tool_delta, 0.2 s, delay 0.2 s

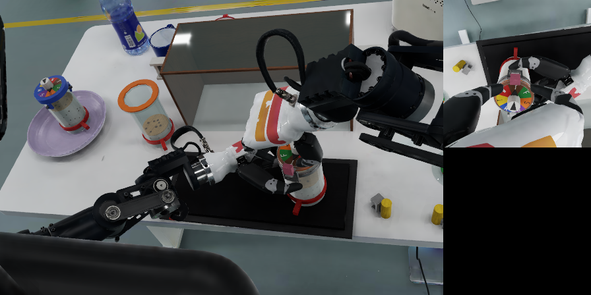R -44 542 377, 3 100 9, -94 -1 35, 35, tips -8 104 205, -9 161 209, -16 119 145, -37 124 145, -55 128 144. L -26 628 418, 82 23 -52, 54 -1 84, 65, tips -16 103 185, -14 193 188, 1 134 131, 21 141 129, 39 150 128. Camera 715, -20 77 60, 97 25 0

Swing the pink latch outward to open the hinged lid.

R502499519500501501465t500510498i500490496m500500500 L504499500500501499454i500500500
